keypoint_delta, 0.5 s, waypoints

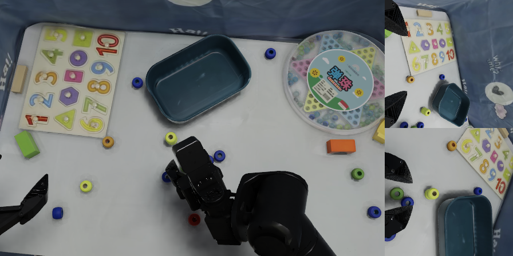R -21 804 138, -29 79 54, 88 0 47, 40. L -308 656 104, 29 59 76, 93 2 -37, 92. Camera 878, 0 97 25, 100 0 0

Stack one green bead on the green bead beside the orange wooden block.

R501529491512509494506509488
